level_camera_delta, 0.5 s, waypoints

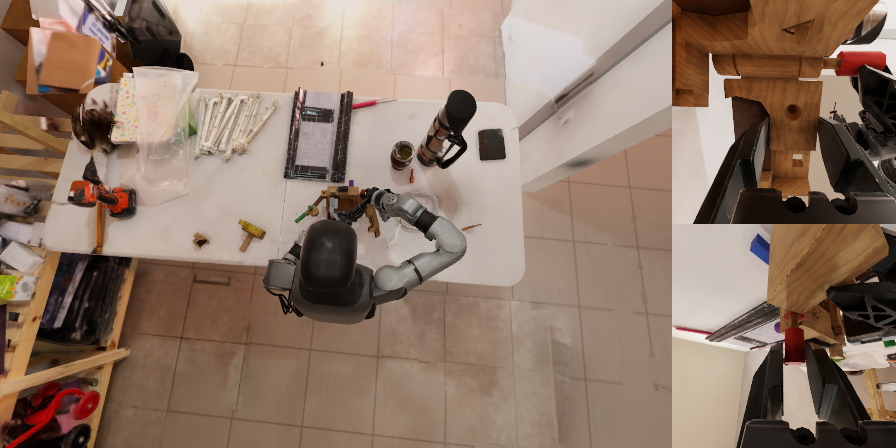R 87 899 304, -44 77 47, -74 0 -68, 16. L 90 950 259, 88 -1 47, -1 -100 0, 40. Camera 1044, -1 98 21, 100 1 0

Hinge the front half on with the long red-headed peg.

R499507501501500500495 L500500500500500500486
